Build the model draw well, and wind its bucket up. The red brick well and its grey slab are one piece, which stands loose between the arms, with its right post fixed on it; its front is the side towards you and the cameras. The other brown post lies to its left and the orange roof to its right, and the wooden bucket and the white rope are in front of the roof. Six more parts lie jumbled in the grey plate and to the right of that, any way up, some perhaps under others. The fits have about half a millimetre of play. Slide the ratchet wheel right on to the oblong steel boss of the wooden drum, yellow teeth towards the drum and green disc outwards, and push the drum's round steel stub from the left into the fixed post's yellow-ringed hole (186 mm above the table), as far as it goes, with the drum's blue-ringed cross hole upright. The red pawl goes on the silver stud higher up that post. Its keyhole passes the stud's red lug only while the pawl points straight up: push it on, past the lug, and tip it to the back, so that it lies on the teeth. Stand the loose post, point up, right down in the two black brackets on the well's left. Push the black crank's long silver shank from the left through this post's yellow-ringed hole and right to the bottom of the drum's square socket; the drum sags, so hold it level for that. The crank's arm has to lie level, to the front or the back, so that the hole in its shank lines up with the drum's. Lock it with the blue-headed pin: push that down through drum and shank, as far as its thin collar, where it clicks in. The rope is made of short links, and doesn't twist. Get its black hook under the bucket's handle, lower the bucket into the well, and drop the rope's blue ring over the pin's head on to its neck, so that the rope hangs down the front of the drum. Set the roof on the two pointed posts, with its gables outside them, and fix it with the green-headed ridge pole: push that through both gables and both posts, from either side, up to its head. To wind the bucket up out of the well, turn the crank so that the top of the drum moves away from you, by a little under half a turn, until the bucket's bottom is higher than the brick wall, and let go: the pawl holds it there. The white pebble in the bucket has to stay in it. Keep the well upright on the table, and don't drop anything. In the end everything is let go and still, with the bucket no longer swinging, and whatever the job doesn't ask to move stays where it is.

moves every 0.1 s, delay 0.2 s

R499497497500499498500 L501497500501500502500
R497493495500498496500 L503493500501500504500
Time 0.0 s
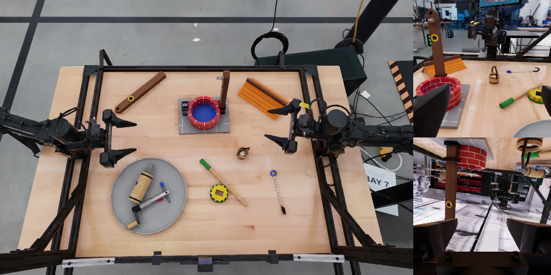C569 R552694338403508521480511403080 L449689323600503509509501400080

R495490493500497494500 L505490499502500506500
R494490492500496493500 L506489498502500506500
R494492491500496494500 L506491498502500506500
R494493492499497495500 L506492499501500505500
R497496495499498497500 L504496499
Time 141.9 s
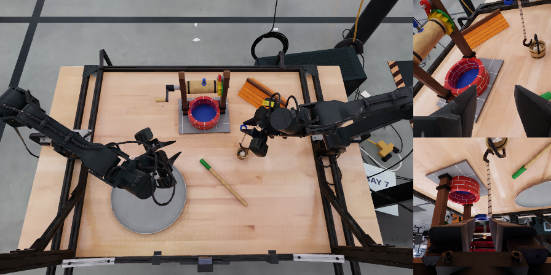C569 R532691332430565529462500407023 L482687314568544559543541420033

R505500491
R504500493
R503500494
R502497497
R501496498
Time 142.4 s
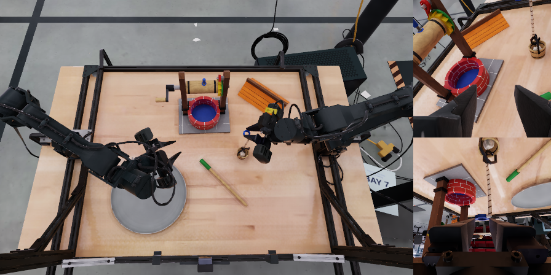C569 R534691327430565529462500407023 L482687314568544559543541420033

R500494500
R500492501
R500489501
R500488501
R500486501
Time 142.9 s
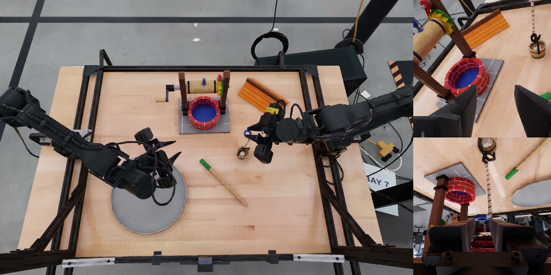C569 R534688327430565529462500408023 L482687314568544559543541420033

R500485501
R500482500
R500481501
R500479501
R500479500
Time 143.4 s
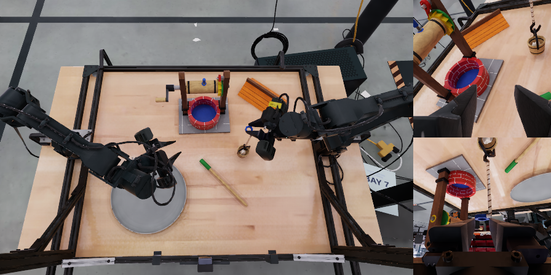C569 R534680327430565529462500408023 L482687314568544559543541420033

R500479500
R501481500
R501484500
R501487500
R500491500
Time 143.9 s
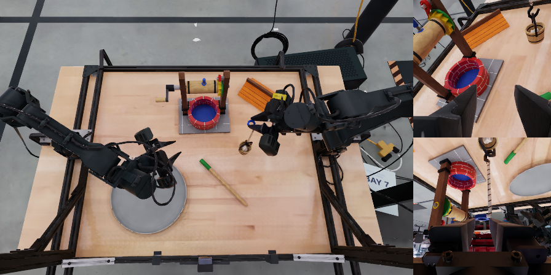C569 R534671327430565529462500408023 L482687314568544559543541420033

R500495501
R500498501
hold
hold
hold
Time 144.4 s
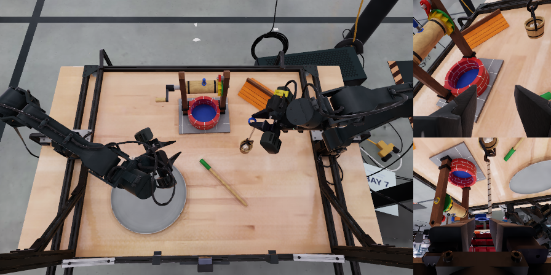C569 R534668328430565529462500408023 L482687314568544559543541420033

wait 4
R499500500
R498500502
R497499503500502500490
R496499504
R495500505500502500490
R494500507500503500490
R493500508500504500490
R492499509500504500490
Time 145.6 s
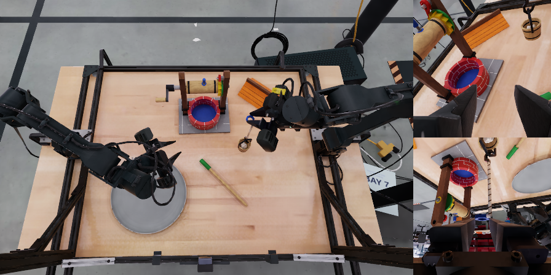C569 R532667329431565531459500409023 L482687314568544559543541420033

R491500509500504500490
R491499509500504501490
R491500509500504501490
R491500510499504500490
R491500510499504500490
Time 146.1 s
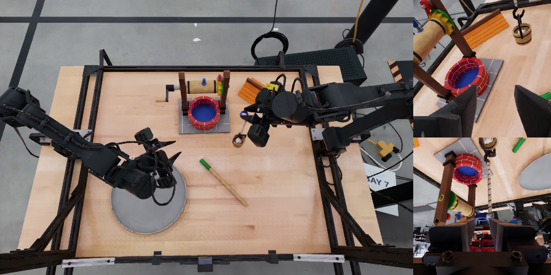C569 R528667334433565536453500412022 L482687314568544559543541420033

R491499510500504500490
R491500510500505500490
R491500510500505500490
R491499510500504501490
R491500510500504501490
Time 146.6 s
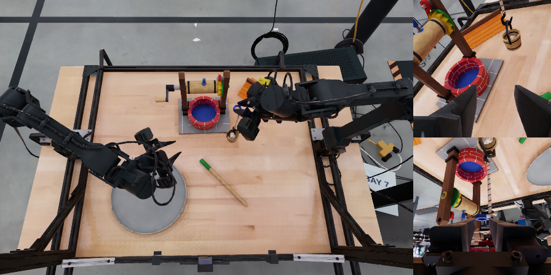C569 R524668338436566540448500415023 L482687314568544559543541420033

R491499510500504500490
R491500510500504500490
R491500509500504500490
R491500509500504500490
R491499509500504500490
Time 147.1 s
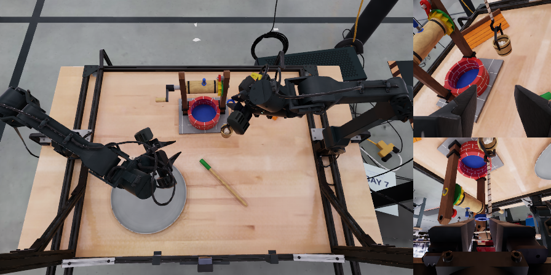C569 R519668344439565544442500419022 L482687314568544559543541420033

R491499510500505500490
R491499510500505500490
R491500510500504500490
R491500510500504500490
R492500510500504500490
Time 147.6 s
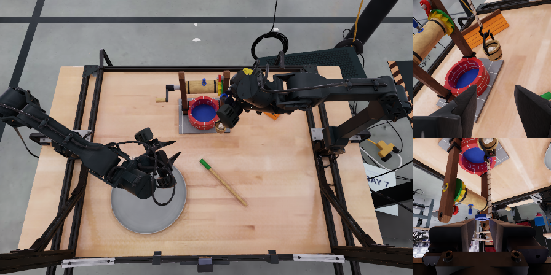C569 R515667348442565548436500423022 L482687314568544559543541420033

R492500510500505500490
R492500510500505500490
R491499510500504501490
R491500510500504500490
R491500510500505500490
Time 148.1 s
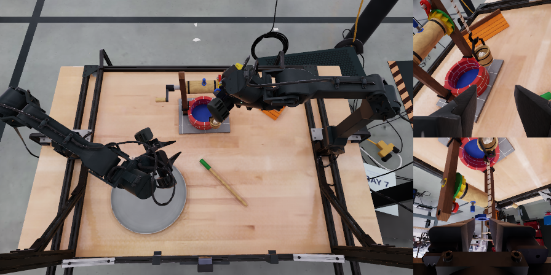C569 R511668352445566552431500428022 L482687314568544559543541420033

R491500511500505500490
R491500510500505500490
R492501510500505500490
R493501510500505500490
R493502510500504501490
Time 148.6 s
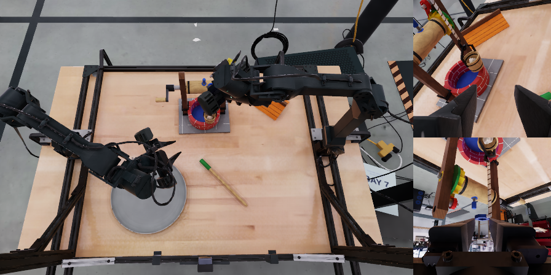C569 R506668358450566557425500434022 L482687314568544559543541420033

R493502510500504501490
R494502510500504500490
R494503509500504500490
R496505509500503500490
R496505509
